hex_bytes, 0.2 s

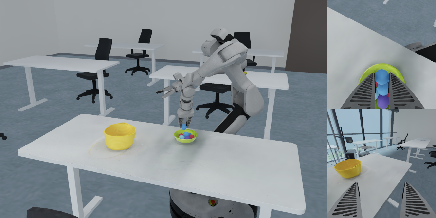R -24 642 2064, -88 37 -31, -33 1 95, 119. L 135 762 1764, -2 90 43, 98 -7 18, 36. Camera 859, 0 34 94, 100 0 0

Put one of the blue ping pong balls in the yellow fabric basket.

80080080080080080001F80E70F7E186280A779B7E
